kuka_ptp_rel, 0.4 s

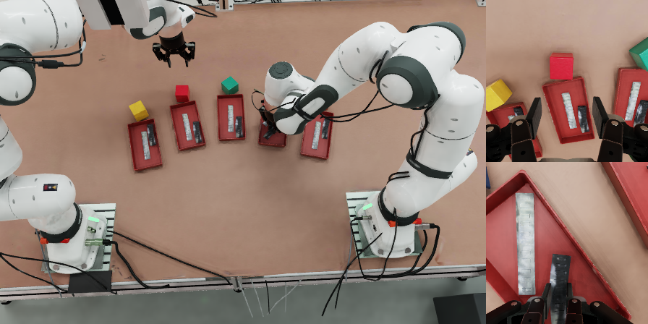R joints 29 21 15 -137 -14 156 103, 344 -168 15, -1 -1 -100, -73 -68 1, 21. L joints 4 25 -43 -105 20 122 -46, 521 164 200, 1 1 -100, -2 -100 -1, 58. Camera -308 -25 1214, 40 -2 -92, -5 -100 0

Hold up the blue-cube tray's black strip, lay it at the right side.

R: PTP_REL {A1 -2.41, A2 -5.67, A3 3.40, A4 0.46, A5 2.80, A6 -7.63, A7 -6.13}
R: GRIP(0.0)
L: PTP_REL {A1 0.07, A2 0.00, A3 -0.10, A4 -0.02, A5 0.00, A6 0.00, A7 -0.04}
L: GRIP(57.7)
